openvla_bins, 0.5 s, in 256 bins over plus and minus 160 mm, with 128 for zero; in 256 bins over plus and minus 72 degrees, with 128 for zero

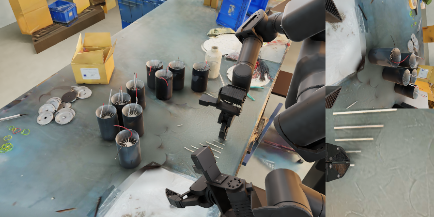R 270 127 1137, 0 74 67, 51 -58 64, 2. L 46 212 762, -53 3 85, 74 -48 48, 108. Camera 881, 0 -74 -68

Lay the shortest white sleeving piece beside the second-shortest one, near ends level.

128 128 128 128 128 128 40 128 128 128 128 128 128 255
